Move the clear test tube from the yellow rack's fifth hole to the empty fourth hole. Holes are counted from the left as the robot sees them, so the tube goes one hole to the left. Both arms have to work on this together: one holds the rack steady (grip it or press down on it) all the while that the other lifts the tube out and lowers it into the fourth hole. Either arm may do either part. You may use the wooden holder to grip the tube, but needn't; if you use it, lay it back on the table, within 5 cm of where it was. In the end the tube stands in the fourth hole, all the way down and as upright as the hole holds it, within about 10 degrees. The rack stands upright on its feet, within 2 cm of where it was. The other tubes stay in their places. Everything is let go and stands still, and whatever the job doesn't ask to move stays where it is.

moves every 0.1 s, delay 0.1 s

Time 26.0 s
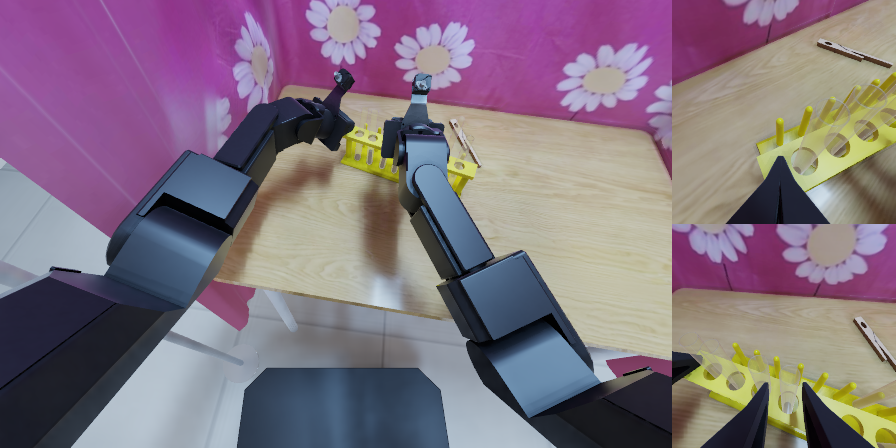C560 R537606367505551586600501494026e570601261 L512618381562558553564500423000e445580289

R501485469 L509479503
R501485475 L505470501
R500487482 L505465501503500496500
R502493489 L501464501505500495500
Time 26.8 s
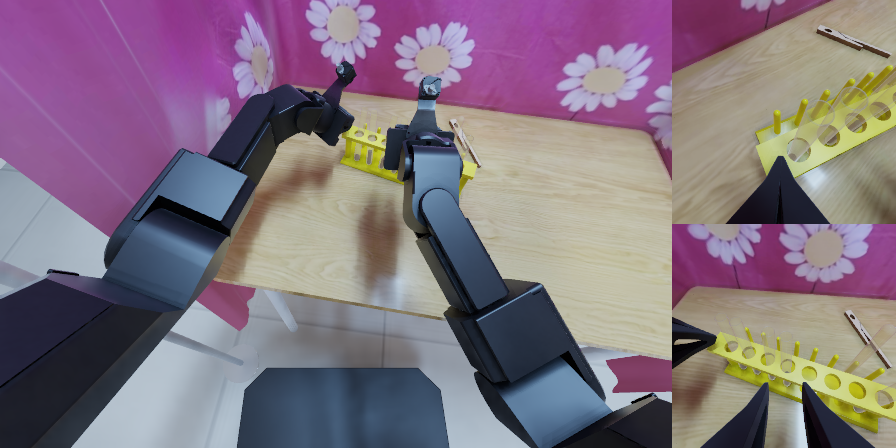C560 R536599355504550586600501494026e572603254 L510616378558566548565499424000e445580288

L501496502
L502494502
L503490503
L503490503
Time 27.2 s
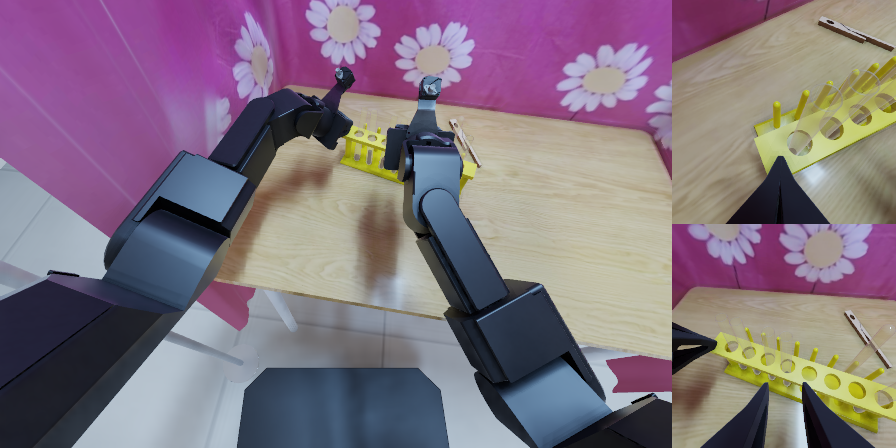C560 R536599354504550586600501494026e572603254 L509618378557567547565498424000e445581287

L503490503
L503485503504497497500
L503480504506495496500
L504475501508493494500
L504470502509490492500
L505466502510490491500
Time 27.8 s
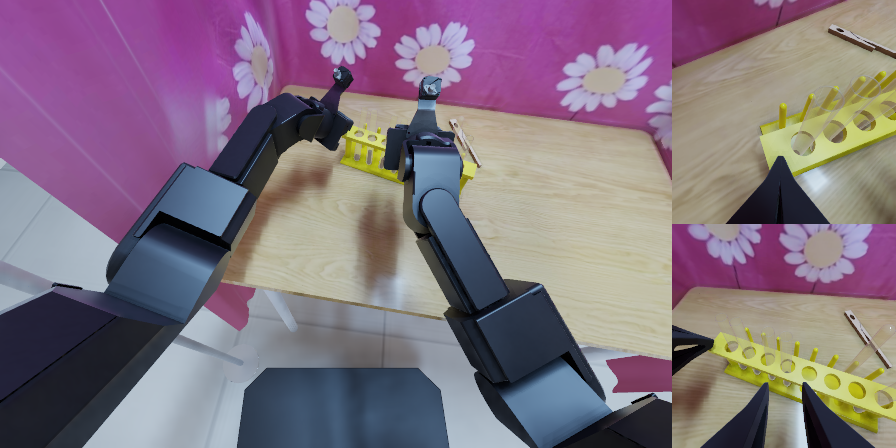C560 R536599354504550586600501494026e572603254 L508616378554564556572500431000e445584284

L506467502511490491500
L509472502508494493500
L511479499504499495500
L508483502503500497500
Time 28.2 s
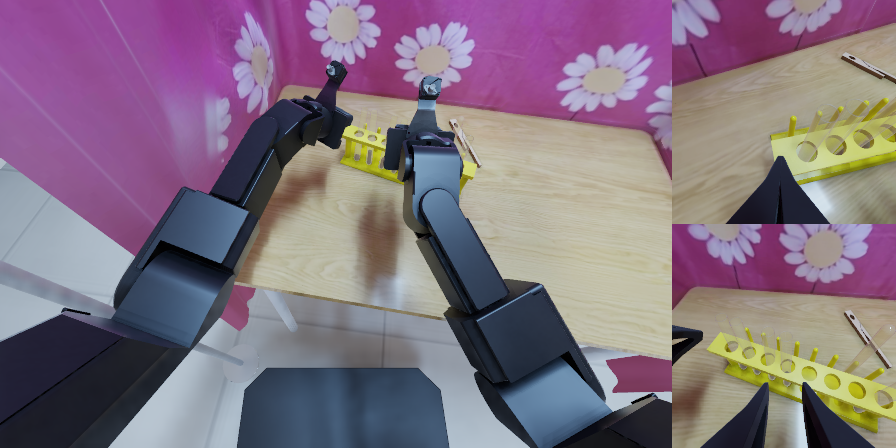C560 R536599355504550586600501494026e572603254 L508611378550556566579501439000e445590278

L505485503503500497500
L505486503502500497500
L504487503502500497500
L505488502502500497500
